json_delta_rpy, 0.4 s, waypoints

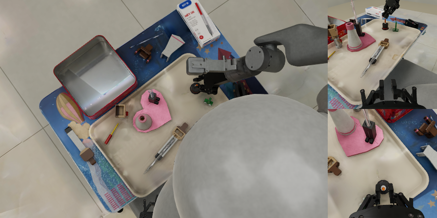R 261 -164 69, 30 49 -82, 85 -52 0, 16. L 51 126 64, 59 -73 -34, -78 -63 1, 15. Camera 107 74 1241, 13 -9 -99, -59 -81 0

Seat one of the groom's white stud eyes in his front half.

{"right": {"position": {"x": 2.1, "y": 5.6, "z": -16.9}, "rotation": {"roll": 0.2, "pitch": 0.1, "yaw": 0.0}, "grip": 0.21}, "left": {"position": {"x": -0.1, "y": -0.2, "z": 0.0}, "rotation": {"roll": 0.1, "pitch": 0.1, "yaw": -0.1}, "grip": 0.20}}
